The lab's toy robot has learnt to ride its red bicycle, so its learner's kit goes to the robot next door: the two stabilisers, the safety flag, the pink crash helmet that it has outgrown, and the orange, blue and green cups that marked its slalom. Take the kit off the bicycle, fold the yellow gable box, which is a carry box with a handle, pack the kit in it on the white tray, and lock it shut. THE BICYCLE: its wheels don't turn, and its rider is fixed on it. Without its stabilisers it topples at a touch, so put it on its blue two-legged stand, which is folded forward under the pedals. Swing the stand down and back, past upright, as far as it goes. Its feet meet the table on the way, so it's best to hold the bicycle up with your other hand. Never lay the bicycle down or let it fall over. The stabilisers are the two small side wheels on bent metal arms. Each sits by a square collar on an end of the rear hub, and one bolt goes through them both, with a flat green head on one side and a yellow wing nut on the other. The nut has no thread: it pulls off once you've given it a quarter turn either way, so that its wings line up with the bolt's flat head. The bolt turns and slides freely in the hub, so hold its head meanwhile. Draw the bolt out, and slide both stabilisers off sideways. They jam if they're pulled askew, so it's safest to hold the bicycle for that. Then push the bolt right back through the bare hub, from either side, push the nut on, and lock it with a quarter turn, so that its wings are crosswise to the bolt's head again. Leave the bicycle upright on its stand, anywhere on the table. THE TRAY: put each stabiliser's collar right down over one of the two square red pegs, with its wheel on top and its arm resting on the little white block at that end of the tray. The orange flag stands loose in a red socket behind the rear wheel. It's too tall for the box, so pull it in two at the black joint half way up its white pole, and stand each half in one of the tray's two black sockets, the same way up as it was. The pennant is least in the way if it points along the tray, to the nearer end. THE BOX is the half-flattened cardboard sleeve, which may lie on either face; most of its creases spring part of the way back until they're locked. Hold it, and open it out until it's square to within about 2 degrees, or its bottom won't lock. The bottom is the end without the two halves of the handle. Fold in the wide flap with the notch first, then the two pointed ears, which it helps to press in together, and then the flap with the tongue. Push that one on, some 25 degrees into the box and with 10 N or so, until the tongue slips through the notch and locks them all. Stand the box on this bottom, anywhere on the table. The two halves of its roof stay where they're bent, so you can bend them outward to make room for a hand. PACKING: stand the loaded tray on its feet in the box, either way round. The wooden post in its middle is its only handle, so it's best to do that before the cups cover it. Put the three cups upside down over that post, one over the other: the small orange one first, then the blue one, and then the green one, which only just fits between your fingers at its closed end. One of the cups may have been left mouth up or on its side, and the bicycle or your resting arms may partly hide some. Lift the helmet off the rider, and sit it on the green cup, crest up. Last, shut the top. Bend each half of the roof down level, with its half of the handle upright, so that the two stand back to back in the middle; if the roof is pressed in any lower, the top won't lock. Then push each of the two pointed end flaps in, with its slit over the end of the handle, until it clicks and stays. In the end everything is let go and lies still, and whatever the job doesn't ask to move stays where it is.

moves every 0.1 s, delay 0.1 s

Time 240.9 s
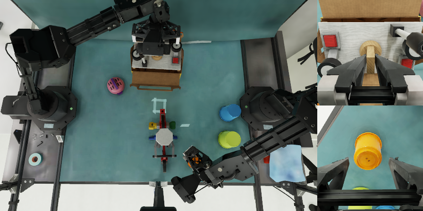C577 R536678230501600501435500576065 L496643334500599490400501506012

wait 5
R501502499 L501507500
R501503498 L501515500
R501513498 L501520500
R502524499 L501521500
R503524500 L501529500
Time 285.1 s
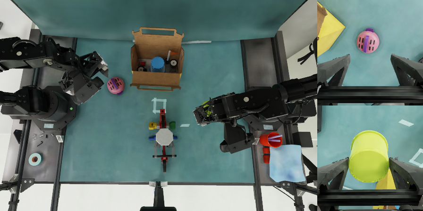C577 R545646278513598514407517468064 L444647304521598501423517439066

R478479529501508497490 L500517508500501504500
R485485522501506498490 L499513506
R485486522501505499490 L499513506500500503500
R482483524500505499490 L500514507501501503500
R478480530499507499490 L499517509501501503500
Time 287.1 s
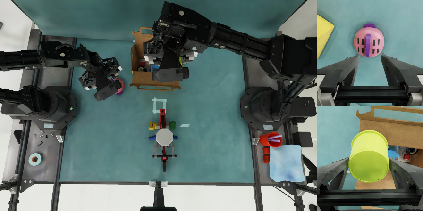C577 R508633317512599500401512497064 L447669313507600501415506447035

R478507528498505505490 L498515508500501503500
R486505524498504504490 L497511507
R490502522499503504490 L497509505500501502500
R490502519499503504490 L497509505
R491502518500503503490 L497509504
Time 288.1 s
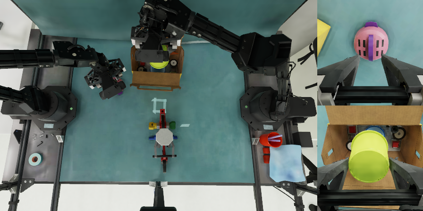C577 R498640330506600497400506506064 L448676316503600500413503450035

R498497510500502502490 L497504502
R498497510 L497504503
R500496508 L497502502
R501495506 L496501502
R502493504 L496501502
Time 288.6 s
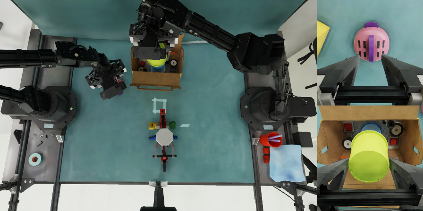C577 R496641333505600497400505507064 L448677316502600500413502451035

R502493503 L496500502
R503494503 L496500502
R503494503 L497500501
R503494503
R503494502
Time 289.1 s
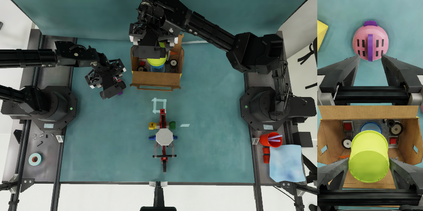C577 R496641333505600497400505508064 L447678317502600500413502451035

R502494501
R501494500
R501495499
R500496499
R500497499
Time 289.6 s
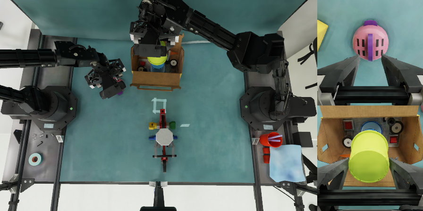C577 R497640334504600497400504508064 L447677317502600500413502451035

hold
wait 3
R500516499 L500501502
R500531500 L500503503
R500530500 L499503503
R500533500 L499509502
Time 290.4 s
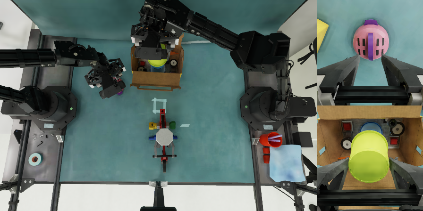C577 R497647334504600497400504508064 L447677318503600501413503451035

R501536500500500501490 L499515500
R500531500 L499516500
R500532500 L499517500
R501536500 L499519500
R501531500 L499516500
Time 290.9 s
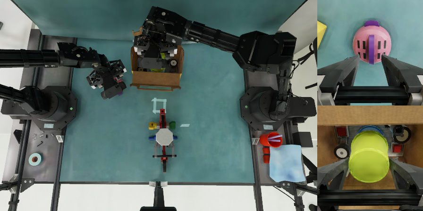C577 R497661333503600497400503508064 L447683318503600501413503451035

R501529500 L499512500
R501528501 L498510500
R500523501 L498508499
R501516501 L498506499
R502511500 L498504499
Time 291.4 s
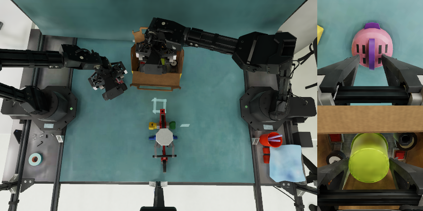C577 R497668333501600498400501508064 L447685318503600501413503451035

R502509500 L498504499
R501509500 L498504499
R501509500 L499503500499500502465
R501509500 L499502500500500501465
R501508501 L500500501500499500479
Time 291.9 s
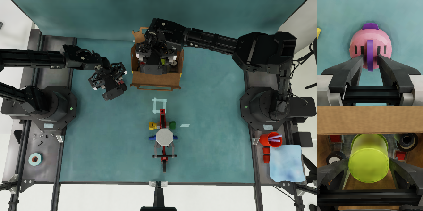C577 R497669333501600498400502508064 L447687318501600500413501451008

R501507500 L501499501500500500493
R501505500 L501499501500500500493
R501503501 L501499500500500500493
hold
hold
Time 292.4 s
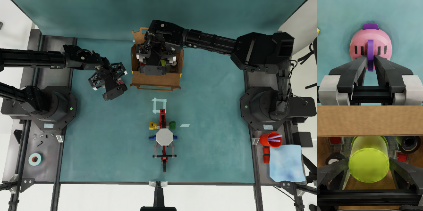C577 R497671333503600497400503508064 L447687318501600500413501451008

hold
hold
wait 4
L500493500
L500487500
L501483501
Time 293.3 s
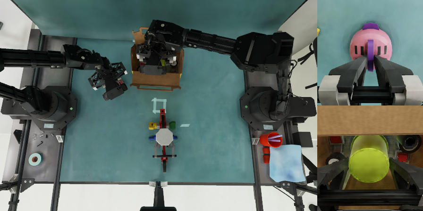C577 R497671334503600497400503508064 L446685318500600500413500451008

L502483501
L501485500
L501487500
L501488500
L502488501
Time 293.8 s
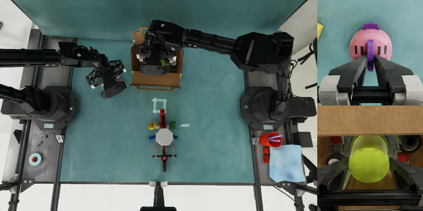C577 R497671334503600497400503508064 L446680318500600500413500451008

L502488501
L502490501
L502493500
L501495500
L501496500
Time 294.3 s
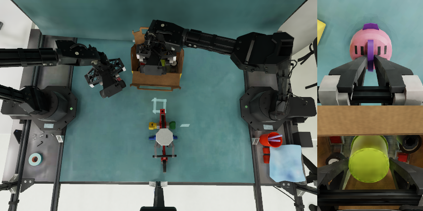C577 R497671334503600497400503508064 L446678318500600500413500451008

L501497500
L501497500
L501497500
hold
hold
